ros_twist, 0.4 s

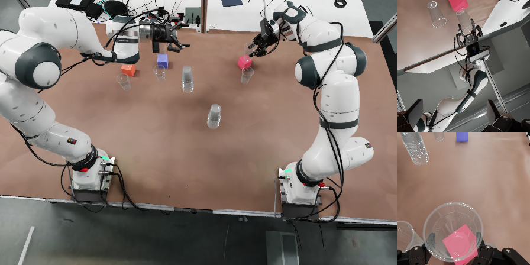R 700 -275 132, -5 65 -75, 100 5 -2, 62. L 533 64 380, 18 -97 -18, 91 9 41, 90. Camera -266 -20 1124, 39 1 -92, 7 -100 1

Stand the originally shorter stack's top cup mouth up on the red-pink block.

right_twist: {linear: {x: 0.001, y: 0.000, z: -0.026}, angular: {x: -0.01, y: 0.00, z: -0.01}}
right_gripper: {position: 0.063}
left_twist: {linear: {x: 0.000, y: 0.000, z: 0.000}, angular: {x: 0.00, y: 0.00, z: 0.00}}
left_gripper: {position: 0.089}
